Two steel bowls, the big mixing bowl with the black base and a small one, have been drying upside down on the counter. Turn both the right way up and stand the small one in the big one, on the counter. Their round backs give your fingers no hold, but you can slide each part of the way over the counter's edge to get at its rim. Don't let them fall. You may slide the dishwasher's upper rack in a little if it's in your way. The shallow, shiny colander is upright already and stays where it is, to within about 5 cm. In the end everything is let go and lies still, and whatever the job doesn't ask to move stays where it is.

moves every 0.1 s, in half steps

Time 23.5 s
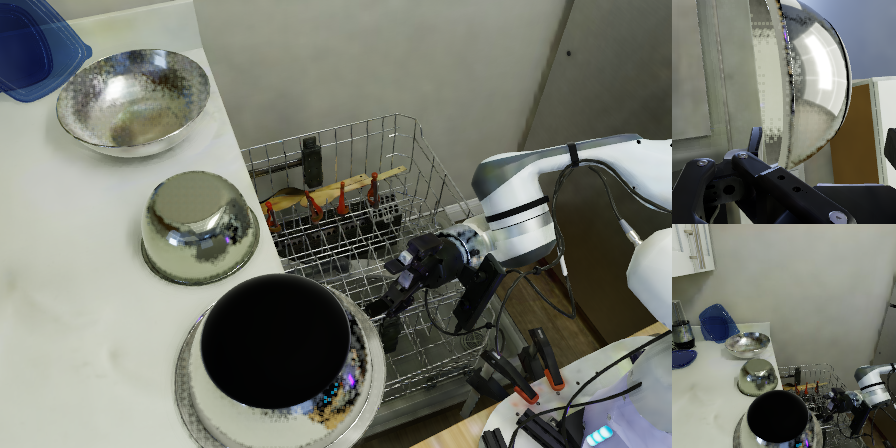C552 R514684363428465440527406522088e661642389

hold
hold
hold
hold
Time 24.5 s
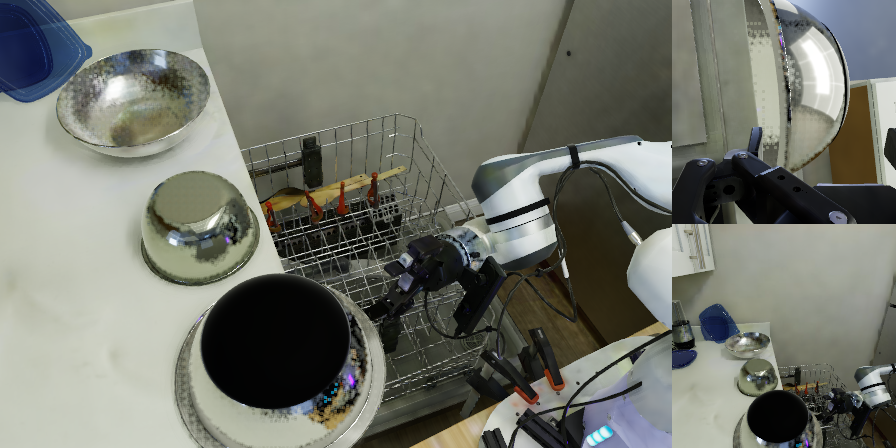C552 R513682360428464441528407523087e661642389

R424480445500502498493e447502540
R429484450502500498493
R438490457505498497500
R450492472505500497500e452488533
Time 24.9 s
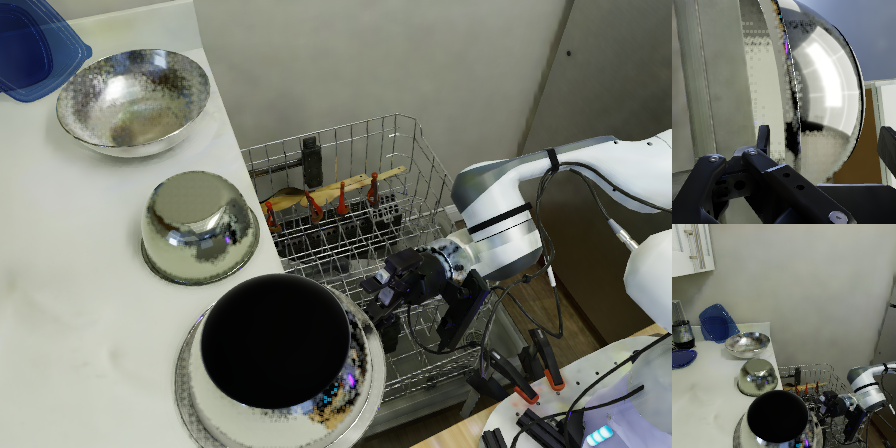C552 R505679353428463441528407524079e655643393

R459492481e459484528
R471488489505502497485
R481484493505500497485
R487464496507498495477
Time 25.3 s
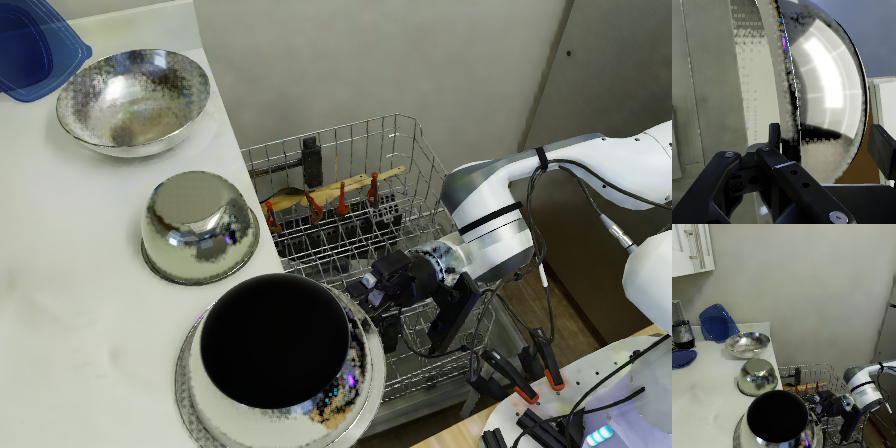C552 R501676351428462442529407524065e652642395

R489444494507498495487e491434505
R486426490507498495480e493426503
R486418484507498495488
R485420477507498493483
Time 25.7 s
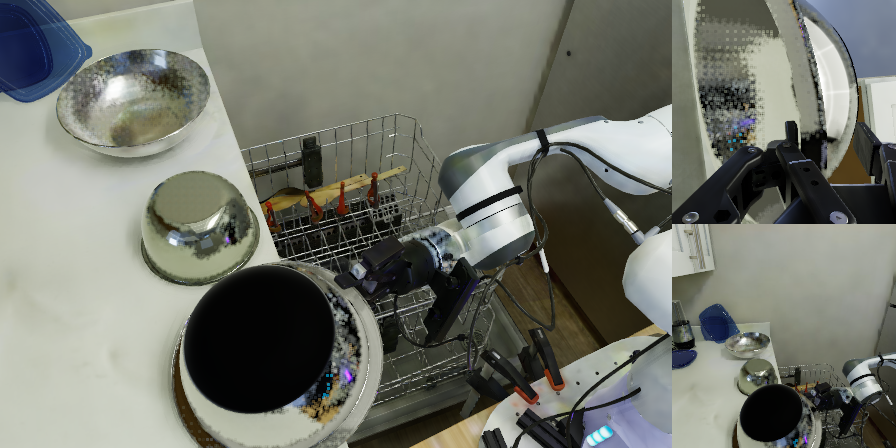C552 R499666351428462442530407524045e651636395

R484422475507498493491
R480426474505498493486
R476428476503498494493
R475440480501498494482e487462504
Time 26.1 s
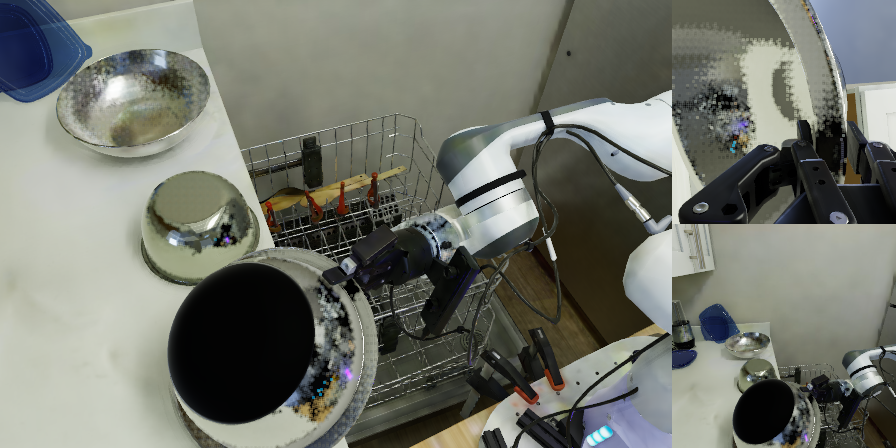C552 R496654347428463441529407522028e651632395

R476450484501498494488e483466505
R478464486501498494478
R476476486505498495483
R476456486503498496478
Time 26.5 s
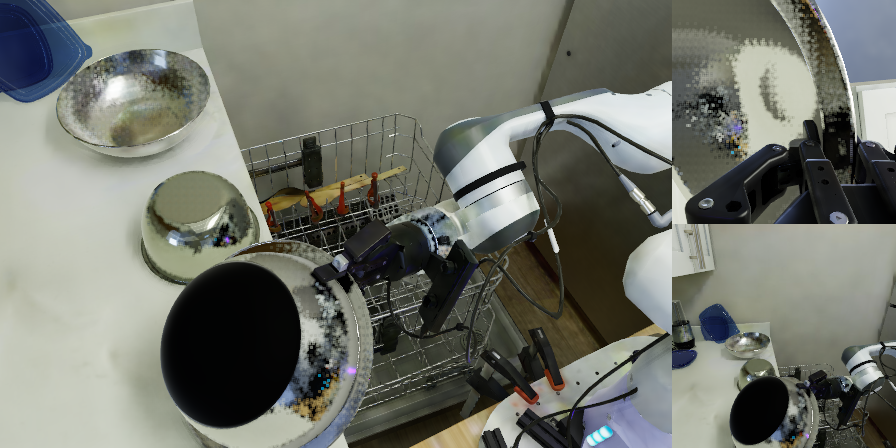C552 R494649345427464442528407523021e650629396

R476436486502498498478e481464505
R476416486502498498478e486458502
R478406486
R484430489
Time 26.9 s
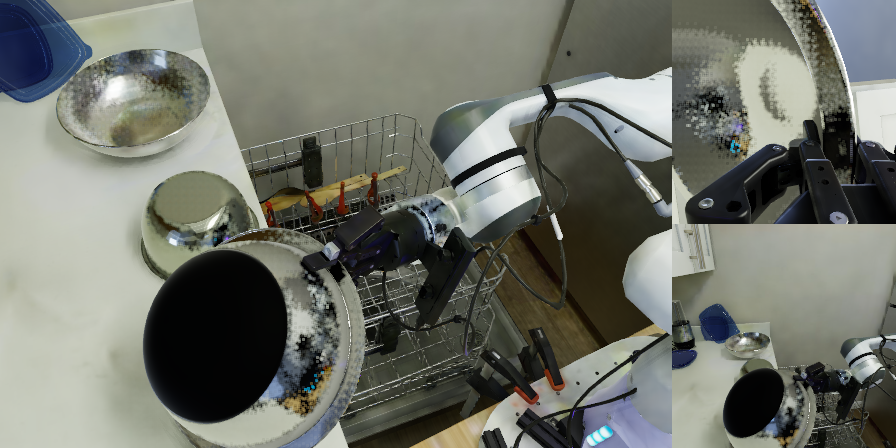C552 R491640343427465442527406522021e649626396

R491454492
R494474499
R493480505
R493480507
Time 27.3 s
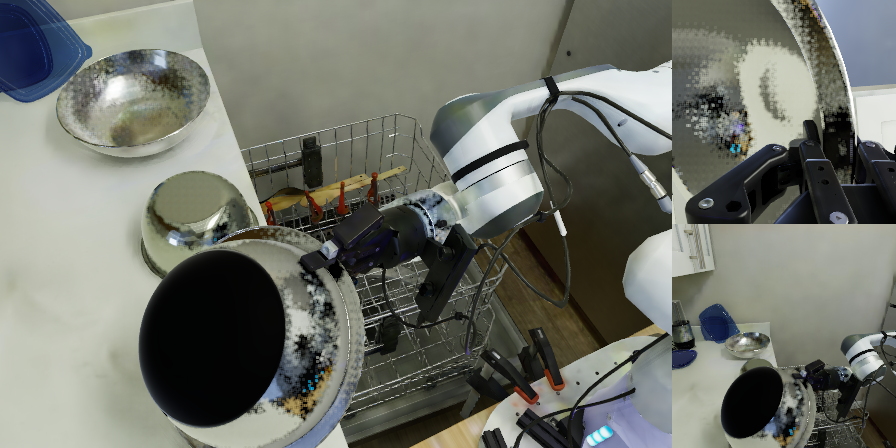C552 R491638342427466441527406521021e649624396

R493478507
R493480507
R495484507
R495492507
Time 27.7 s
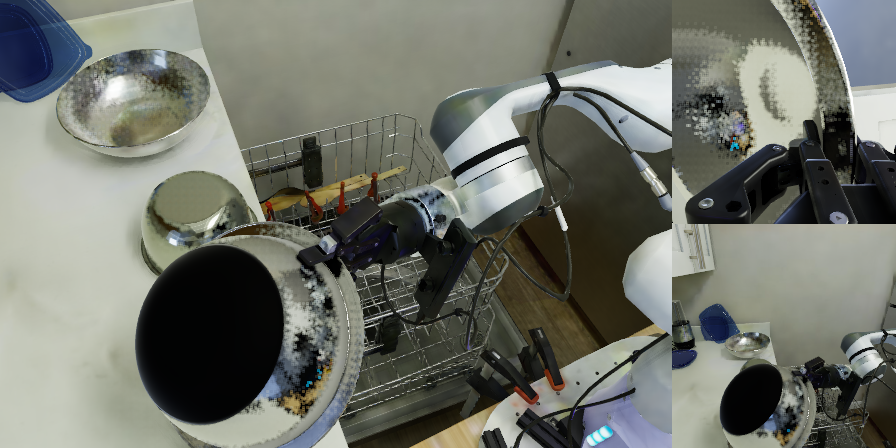C552 R491636342427466441526406522021e649624396

R497498508
R497500504
hold
hold
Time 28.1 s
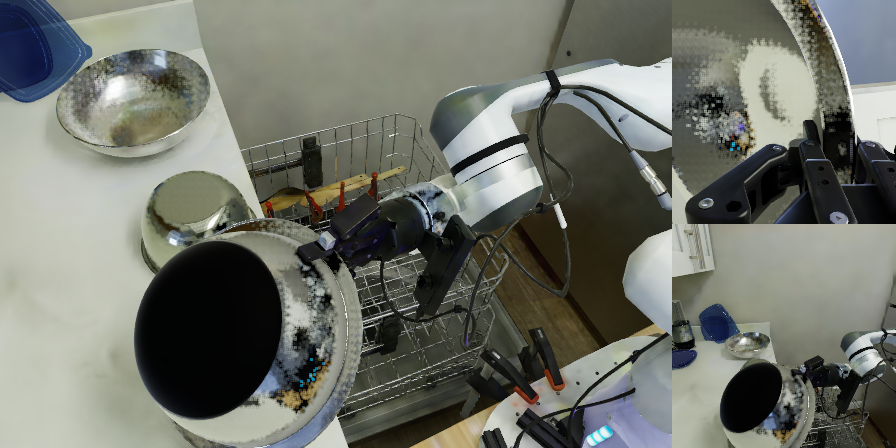C552 R490635343427466441526406522021e649623395

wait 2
R498492489514496502490
R497484481526494504490
R495478471542490505490
R492478462552486504490
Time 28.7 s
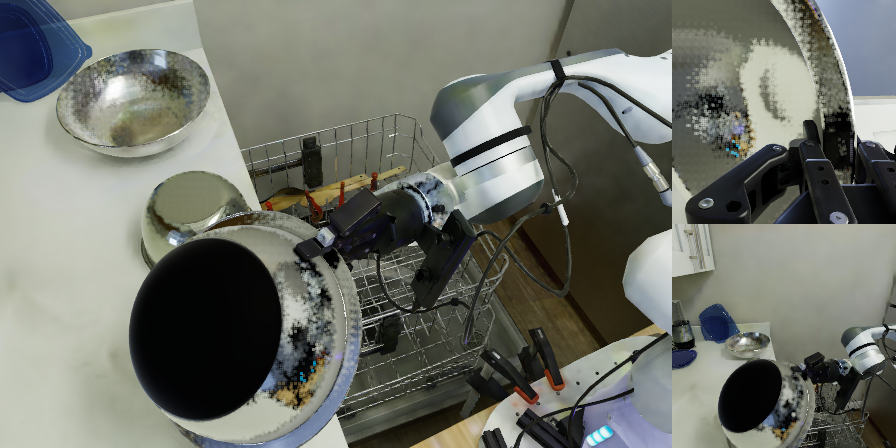C552 R490631341429469437529405513021e648619395

R489484458559484501490
R485488457562484502490
R481496456563484500490
R476498460563486500490
